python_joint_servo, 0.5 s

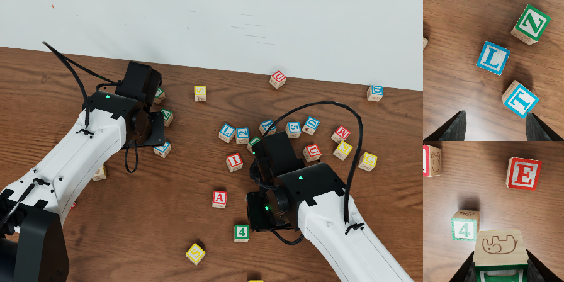R joints 25 103 79 -57 -1 13, 330 -96 104, 12 6 -99, 20 -98 -4, 29. L joints -12 122 98 -46 -5 -21, 487 178 90, 35 4 -93, 20 -98 3, 48. Camera 134 9 777, 46 3 -89, 11 -99 3
right.servo_j([0.444, 1.800, 1.382, -1.002, -0.021, 0.234])
right.gripper.move(0.029)
left.servo_j([-0.205, 2.134, 1.719, -0.807, -0.094, -0.372])
left.gripper.move(0.048)

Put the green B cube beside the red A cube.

right.servo_j([0.494, 1.974, 1.601, -1.064, -0.011, -0.200])
right.gripper.move(0.018)
left.servo_j([-0.051, 2.270, 1.968, -0.885, -0.066, -0.256])
left.gripper.move(0.049)
